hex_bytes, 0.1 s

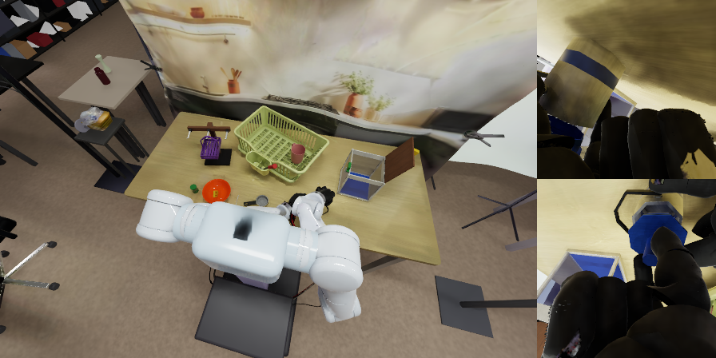R 239 928 440, -20 94 28, -85 -2 -52, 13, tips 20 -128 204, 13 -159 187, -4 -126 111, 10 -126 101, 20 -115 89. L 233 1007 440, 90 34 -28, 30 0 95, 64, tips -13 115 205, 3 191 196, -1 135 104, 16 126 89, 28 121 85. Camera 1042, 0 86 52, 100 0 0

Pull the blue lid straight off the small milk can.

8027FC7FC800800800FFF800800800800800800800800800800800800800800800800800800800800800C70800800800800800800800800800800800800800800800
